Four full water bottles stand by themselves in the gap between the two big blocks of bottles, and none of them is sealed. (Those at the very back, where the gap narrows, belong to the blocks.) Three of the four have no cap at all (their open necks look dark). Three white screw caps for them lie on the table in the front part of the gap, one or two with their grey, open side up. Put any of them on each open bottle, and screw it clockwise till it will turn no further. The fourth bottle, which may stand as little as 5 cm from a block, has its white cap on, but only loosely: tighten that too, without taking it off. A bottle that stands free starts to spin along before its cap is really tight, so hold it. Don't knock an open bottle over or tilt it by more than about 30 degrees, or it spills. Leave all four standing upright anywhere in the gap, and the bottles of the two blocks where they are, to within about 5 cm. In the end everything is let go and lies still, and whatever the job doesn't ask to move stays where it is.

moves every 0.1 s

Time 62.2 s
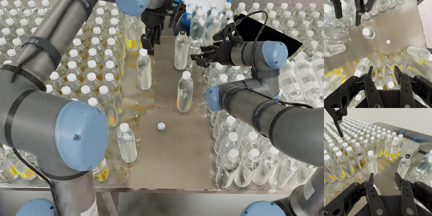C554 R529697452437552557567500574050 L493681440500600500464500407050

L499501501500441500500
L499501501499440500500
L499501501499440500500
L500501501499440500500
L500501501500440501500
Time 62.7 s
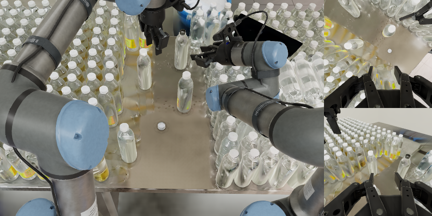C554 R529697452437552557567500574050 L493681440500600500556499417050

L500501501500440501500
L499501501500440501500
L500501501500441500500
L499501501500441500500
L499501501500440500500
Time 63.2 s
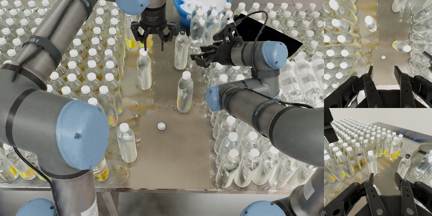C554 R529697452437552557567500574050 L493681440500600500600500498050

L499501501500440500500
L500501500500462500500
L499501500500484500500
hold
hold
